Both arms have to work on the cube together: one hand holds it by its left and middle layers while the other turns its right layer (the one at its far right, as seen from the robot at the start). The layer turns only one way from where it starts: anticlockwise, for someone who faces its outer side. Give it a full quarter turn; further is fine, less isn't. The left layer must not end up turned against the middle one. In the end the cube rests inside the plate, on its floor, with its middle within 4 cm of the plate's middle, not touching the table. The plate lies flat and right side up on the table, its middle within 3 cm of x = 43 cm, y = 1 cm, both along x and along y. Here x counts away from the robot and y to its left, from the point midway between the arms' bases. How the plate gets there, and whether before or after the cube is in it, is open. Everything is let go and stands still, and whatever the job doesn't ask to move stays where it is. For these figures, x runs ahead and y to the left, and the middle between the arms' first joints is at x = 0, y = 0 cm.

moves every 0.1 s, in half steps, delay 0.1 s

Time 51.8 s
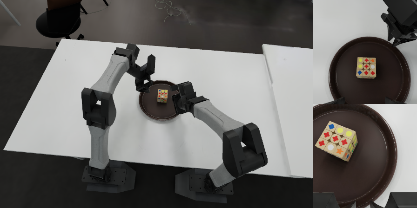C562 R536695341483586549595500532015 L495676367569572496495500400074

R546396473502502500540
R541416470500500500540
R537436468498498500540
R524464474496496500525
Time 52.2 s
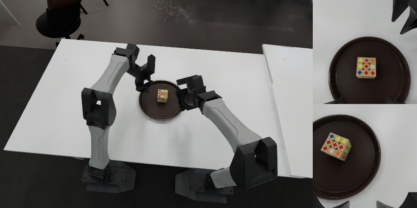C562 R541680340485584551595499530054 L495676367569572496495500400074

R514480481496496500516
R507486487
R503484494
R504482498
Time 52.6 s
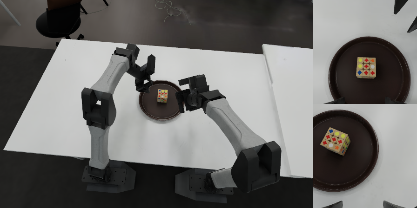C562 R543679337485587548595499531075 L495676367569572496495499400074

R502482500506498503500
R502480502506498503500
R502480502506498503500
R502480502506498503500
R502480502506498503500
R502480502506498503500
R502482502506500503500
R502488502
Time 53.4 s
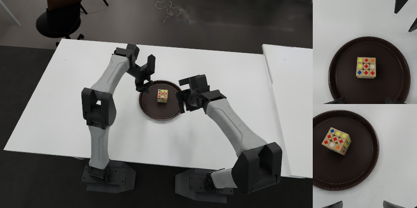C562 R543678336485586549595499531075 L495677367569572496495499400074

R502494502
hold
hold
hold
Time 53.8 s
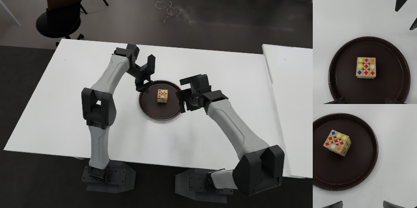C562 R543677336484585550595500531075 L495677367569572496495499400074

hold
hold
hold
hold
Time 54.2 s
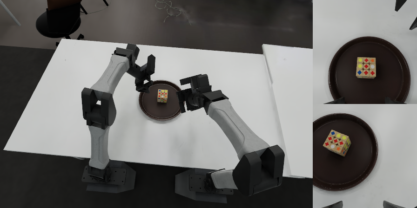C562 R544677337484585550595500531075 L495677367569572496495499400074

hold
hold
hold
hold
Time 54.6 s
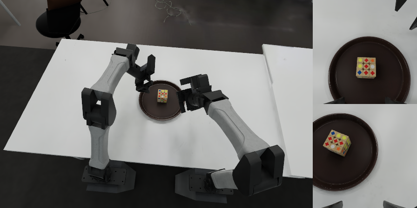C562 R544677337484585550595500531075 L495677367569572496495499400074

hold
hold
hold
hold
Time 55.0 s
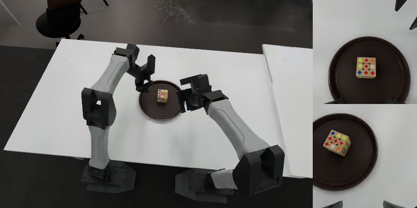C562 R544677337484585550595500531075 L495677367569572496495499400074

done
